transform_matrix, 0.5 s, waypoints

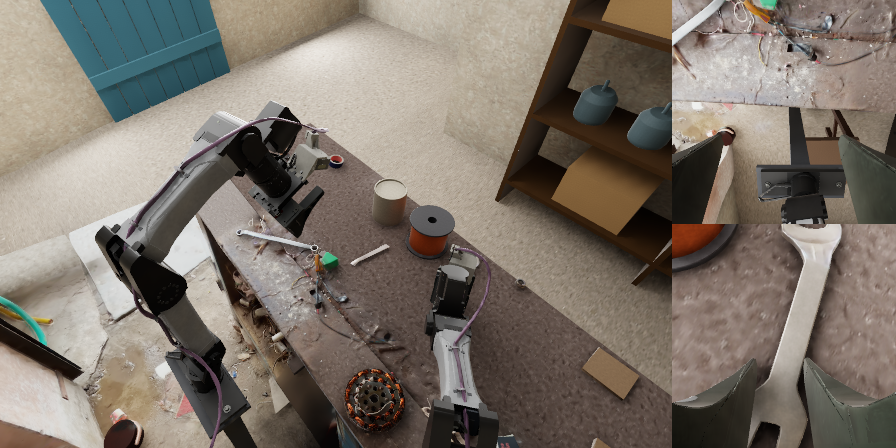R 592 101 14, 82 38 -42, 43 -90 3, 35. L 279 357 288, 45 0 -89, -1 -100 0, 87. Camera -4 -133 845, 45 53 -72, 76 -65 0
right matrix: 0.369 0.432 0.823 0.592 0.207 -0.901 0.380 0.101 0.906 0.030 -0.422 0.014; gripper: 0.035
left matrix: 0.893 -0.010 0.449 0.279 -0.009 -1.000 -0.003 0.357 0.449 -0.001 -0.894 0.288; gripper: 0.087

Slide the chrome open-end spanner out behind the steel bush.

right matrix: 0.353 0.398 0.847 0.598 0.180 -0.917 0.356 0.101 0.918 0.026 -0.395 0.015; gripper: 0.034
left matrix: 0.893 -0.010 0.449 0.279 -0.009 -1.000 -0.003 0.357 0.449 -0.001 -0.893 0.288
